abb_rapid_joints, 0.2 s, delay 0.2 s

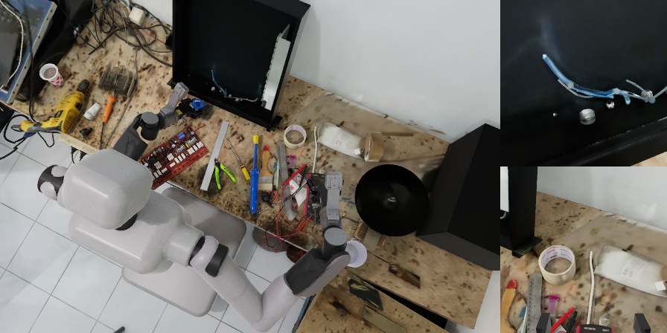R joints -25 42 59 -118 16 54 69, 365 -429 294, 76 32 -56, 39 -92 1, 70. L joints 3 5 10 -99 3 41 -13, 504 124 33, 75 -27 -60, -33 -94 0, 46. Camera 18 -335 1482, 23 11 -97, 42 -91 0
T_ROB_R: MoveAbsJ [-25.3,41.8,58.8,-117.8,15.7,53.8,69.3], vmax, fine, tool0;
T_ROB_R: g_MoveTo 70.4;
T_ROB_L: MoveAbsJ [3.4,5.3,9.8,-99.1,2.6,40.9,-12.7], vmax, fine, tool0;
T_ROB_L: g_MoveTo 46.3;

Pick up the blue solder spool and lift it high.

T_ROB_R: MoveAbsJ [-25.6,41.9,58.8,-117.8,16.4,53.7,68.8], vmax, fine, tool0;
T_ROB_L: MoveAbsJ [5.0,5.6,9.8,-102.2,2.6,42.4,-12.7], vmax, fine, tool0;
T_ROB_L: g_MoveTo 30.6;
